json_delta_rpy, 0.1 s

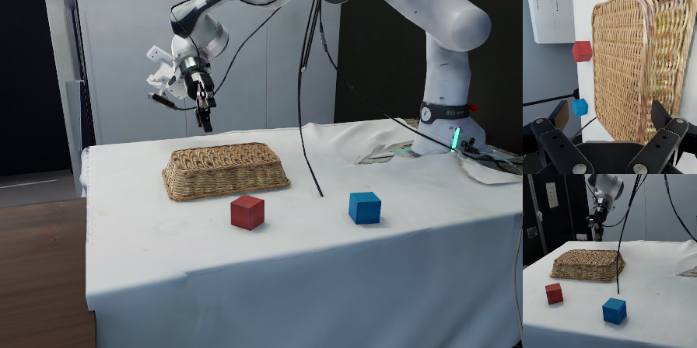R 615 -156 133, -2 86 -52, 1 -52 -86, 87. Camera 890 978 411, -32 -88 -35, -94 34 0

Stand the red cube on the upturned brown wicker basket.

{"arm": {"position": {"x": 0.3, "y": 16.3, "z": 20.4}, "rotation": {"roll": -3.9, "pitch": -0.4, "yaw": 2.8}, "grip": 1.00}}
